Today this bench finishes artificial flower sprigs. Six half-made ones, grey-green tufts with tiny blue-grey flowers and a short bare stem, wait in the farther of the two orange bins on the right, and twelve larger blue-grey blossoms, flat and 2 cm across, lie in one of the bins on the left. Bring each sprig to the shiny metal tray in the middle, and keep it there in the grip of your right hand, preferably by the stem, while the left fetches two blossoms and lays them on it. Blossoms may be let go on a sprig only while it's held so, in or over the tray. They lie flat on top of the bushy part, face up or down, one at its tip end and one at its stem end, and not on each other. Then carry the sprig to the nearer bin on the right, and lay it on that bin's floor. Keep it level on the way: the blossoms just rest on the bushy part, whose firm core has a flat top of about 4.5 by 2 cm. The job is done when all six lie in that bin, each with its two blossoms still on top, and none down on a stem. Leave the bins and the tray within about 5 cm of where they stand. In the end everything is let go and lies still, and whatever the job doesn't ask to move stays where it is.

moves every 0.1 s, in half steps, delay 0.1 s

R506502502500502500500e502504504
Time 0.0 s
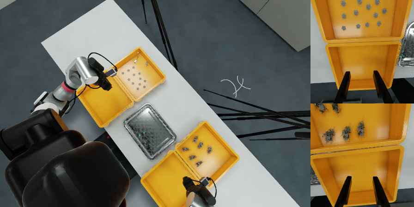C579 R552724171516598509555498416050e511653121 L426712326524596515563496422049e373666283

R524506509503512497500e506514515
R546512520504522495500e510526532
R561518533505530494500e515536551
R570524545507538495500e519542568
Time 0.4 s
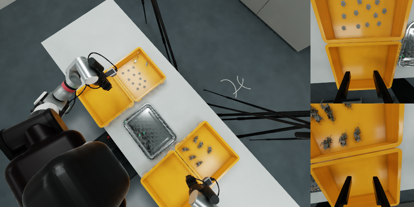C579 R560726174520598507542498409050e513657128 L426712326524596515563496422049e373666283

R565530556508542499500e523542582
R555532569507542504500e525540596
R540534580505538507500e526534607
R523534592504534511500e523524613
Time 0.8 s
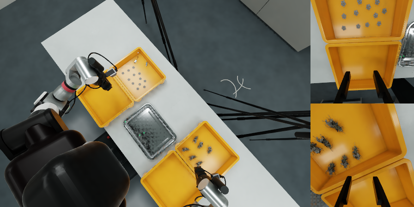C579 R571734186520598505513502401050e517664145 L426712326524596515563496422049e373666283

R507530599503530513500e521512613
R491524602500524513500e517502608
R482518594499516514500e514496600
R477512582497510513500e508492584
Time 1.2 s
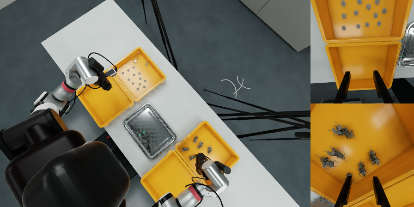C579 R570739205511599501495501400050e521666165 L426712326524596515563496422049e373666283

R479504563498508509500e504490561
R487500538499504504500e502494535
R493500515e501498514
R496500505
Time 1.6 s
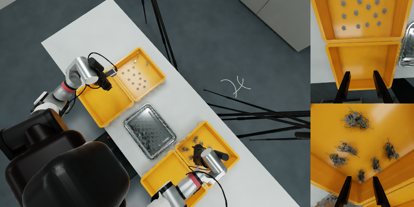C579 R568740214507600499491500400050e522665175 L426712326524596515563496422049e373666283

hold
hold
hold
R500512503500498500473
R500524503500498500473
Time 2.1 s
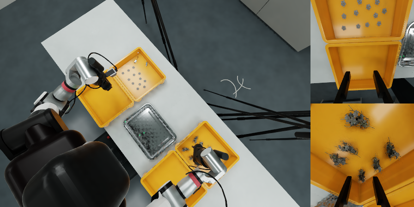C579 R568741214507600499491500400039e522665176 L426712326524596515563496422049e373666283

R499530502500498500484
R499528502
R499528502
R500528503
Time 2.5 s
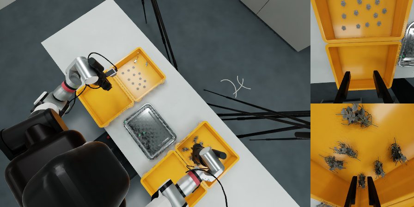C579 R568747214507600500492500400023e522664178 L426712326524596515563496422049e373666283

R499528502
R499528502
R500522500
R500514500
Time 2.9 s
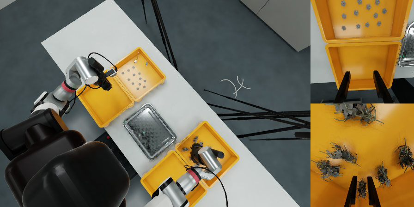C579 R567752214507600500492500400023e522663180 L426712326524596515563496422049e373666283

R502512501
R499508502500498500488
R499502502500498500488
R499500502500498500493
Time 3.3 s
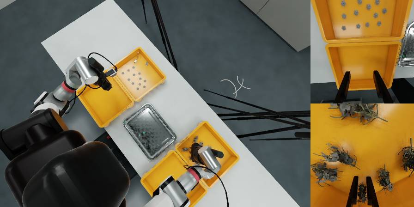C579 R568754214507600500492500400012e523662181 L426712326524596515563496422049e373666283

hold
hold
hold
hold
R500500500500500500490
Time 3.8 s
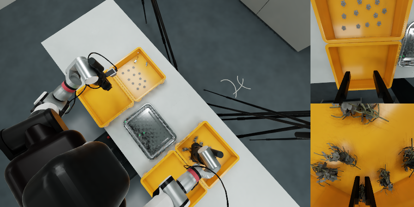C579 R567754214507600500493500400011e523662182 L426712326524596515563496422049e373666283

R500500500500500500490
hold
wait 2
R500482500
R500464500
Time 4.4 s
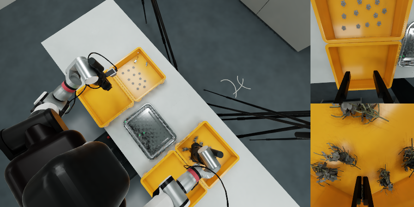C579 R567752215507600500493500400003e522663180 L426712326524596515563496422049e373666283

R496434502
R492410504
R476404519501518498498
R457408530500534500498
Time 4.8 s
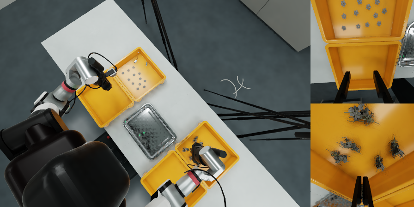C579 R564735217507600499487500401003e520666176 L426712326524596515563496422049e373666283

R440418541500520500498
R436422549e513492477
R462456531e524486471
R495490496
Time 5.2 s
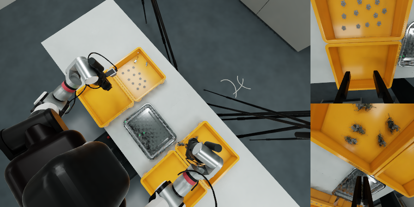C579 R553721225507600498479500402003e519667174 L426712326524596515563496422049e373666283

R502500494
hold
hold
hold
hold
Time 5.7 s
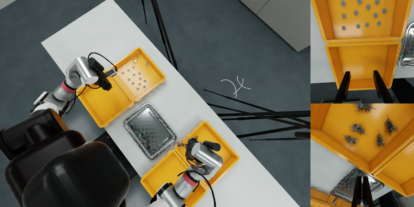C579 R553721224507600498479500402003e520667173 L426712326524596515563496422049e373666283

hold
R490510510500502500498e495504503
R464532535499506502498e484512516
R427558564499510502498e469520531
R393574585499510502498e456524544
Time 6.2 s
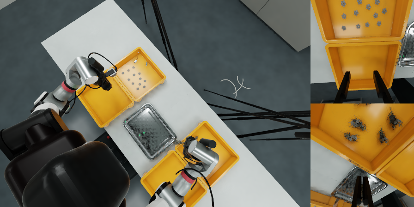C579 R546727231507600497473499404003e516668176 L426712326524596515563496422049e373666283

R369578596499510502498e448524550
R360572594500508500498e445520553
R369556586501506498498e449514549
R390540567503504500498e458508538
